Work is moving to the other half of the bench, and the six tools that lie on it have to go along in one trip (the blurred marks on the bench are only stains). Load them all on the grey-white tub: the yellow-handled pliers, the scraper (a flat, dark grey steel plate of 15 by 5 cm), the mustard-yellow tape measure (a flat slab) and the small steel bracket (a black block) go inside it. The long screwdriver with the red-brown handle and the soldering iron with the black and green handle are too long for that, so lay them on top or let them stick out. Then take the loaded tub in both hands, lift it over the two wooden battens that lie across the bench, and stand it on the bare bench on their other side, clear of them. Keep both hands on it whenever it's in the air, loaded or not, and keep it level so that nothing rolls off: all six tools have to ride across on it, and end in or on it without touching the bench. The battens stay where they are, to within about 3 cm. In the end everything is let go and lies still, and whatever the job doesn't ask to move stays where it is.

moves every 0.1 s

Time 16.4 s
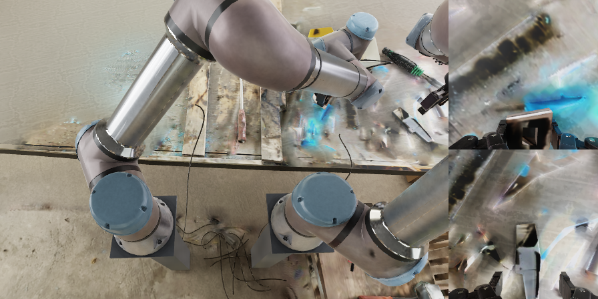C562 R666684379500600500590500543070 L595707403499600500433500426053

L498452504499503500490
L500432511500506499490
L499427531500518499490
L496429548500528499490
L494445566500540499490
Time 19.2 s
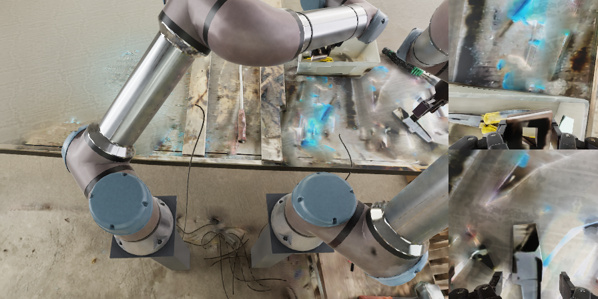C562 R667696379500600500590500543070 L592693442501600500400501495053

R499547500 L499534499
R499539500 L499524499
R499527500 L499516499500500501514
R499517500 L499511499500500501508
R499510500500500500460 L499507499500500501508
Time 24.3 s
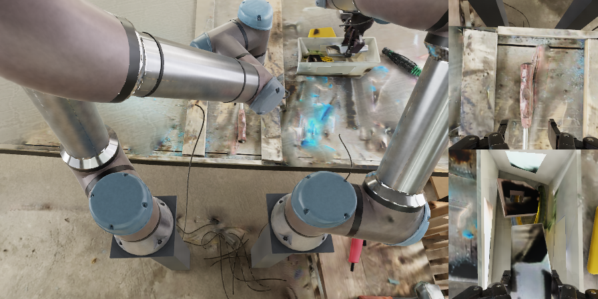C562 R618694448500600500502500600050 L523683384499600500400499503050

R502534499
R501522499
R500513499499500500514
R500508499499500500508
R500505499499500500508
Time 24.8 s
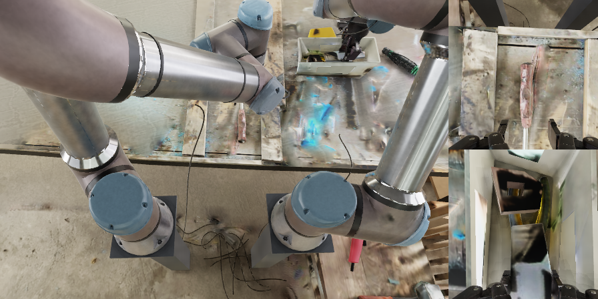C562 R619701447500600500503500600050 L523683384499600500400499503050

R500503500500500500508
R500487500500500500507
R500471501
R496449511
R491429524
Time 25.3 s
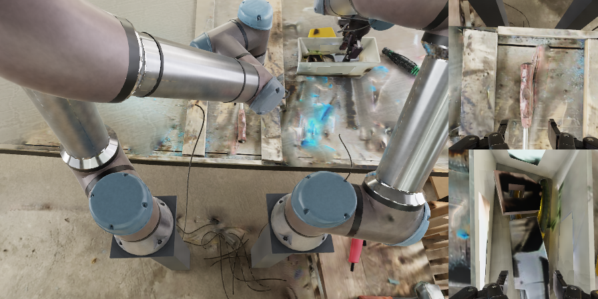C562 R619696448500600499503501600057 L523683384499600500400499503050

R481440549501499500530
R472455572501498500530
R465472588501498500530
R462488596500498500530
R465494586500498500518
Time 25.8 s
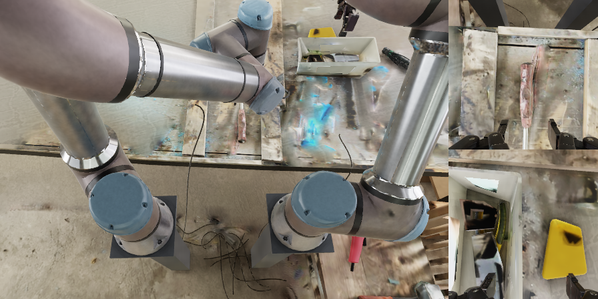C562 R611684469500600500501500600086 L523683384499600500400499503050

R470497573
R479499549
R486499530
R492499516
R496498508
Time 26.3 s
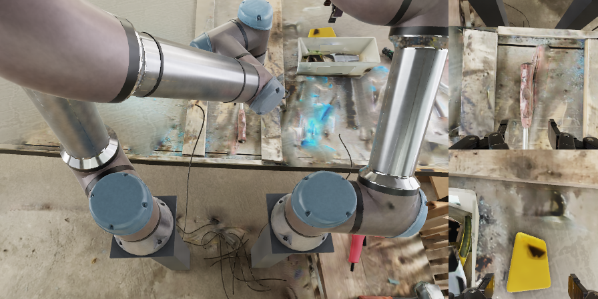C562 R606684483500600500500500600088 L523683384499600500400499503050

R498498504
R499498502
hold
hold
hold
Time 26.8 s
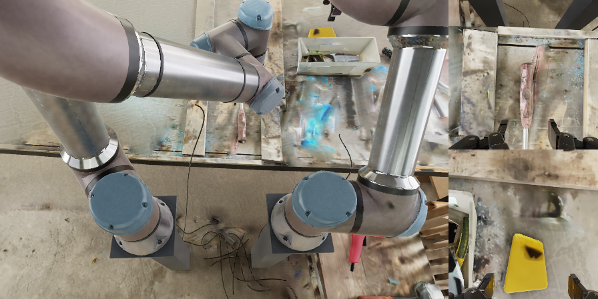C562 R605684484500600500500500600088 L523683384499600500400499503050

hold
hold
hold
hold
hold
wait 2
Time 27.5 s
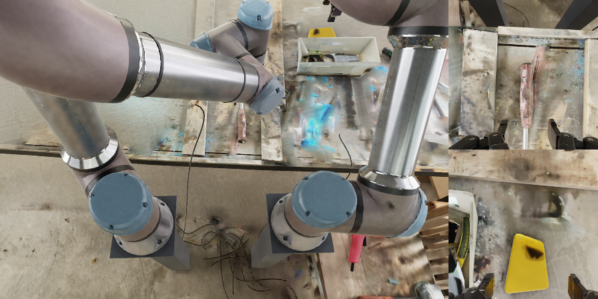C562 R605684484500600500500500600088 L523683384499600500400499503050

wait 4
R500513500
R500525499
R500545499
R499562497499501500500
R499564497
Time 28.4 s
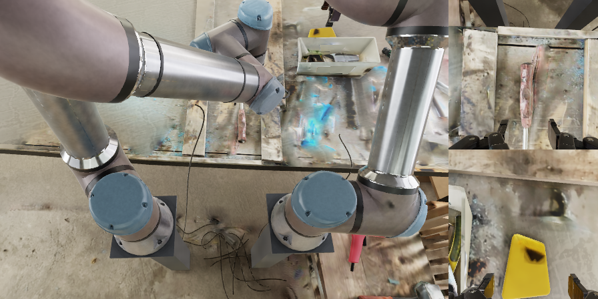C562 R605692484500600500500500600088 L523683384499600500400499503050

R499561497
R499552498
R499543498
R500531498
R500521498
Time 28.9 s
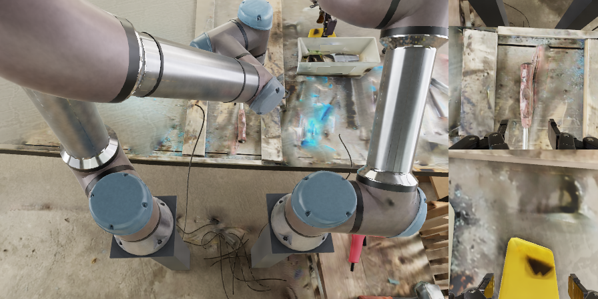C562 R605705484500600500501500600088 L523683384499600500400499503050

R500513498
R499509499
R499506499500501500460
R499503499500501500460
R500500500500500500460
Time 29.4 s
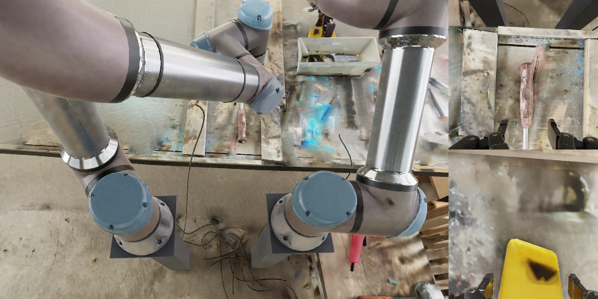C562 R605708484500600500502500600081 L523683384499600500400499503050

hold
R500484500500500500460
R500471500500500500460
R500448500500500500460
R500427501501500500460
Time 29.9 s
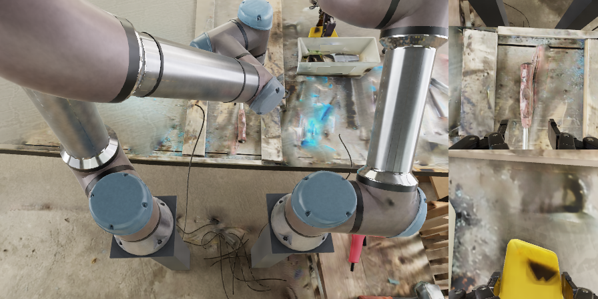C562 R605704483500600499502501600074 L523683384499600500400499503050

R506422485
R513423469
R522441446
R530460428
R534476417
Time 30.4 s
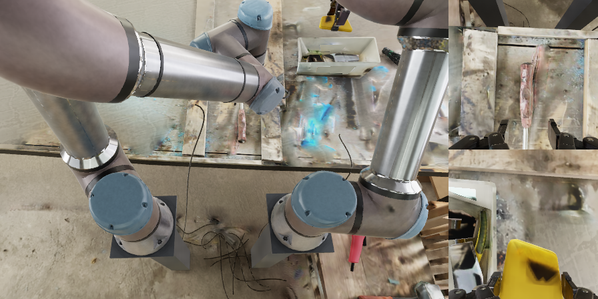C562 R609686472500600499502501600074 L523683384499600500400499503050

R536486412
R532491422
R527493434
R518494455
R511495472
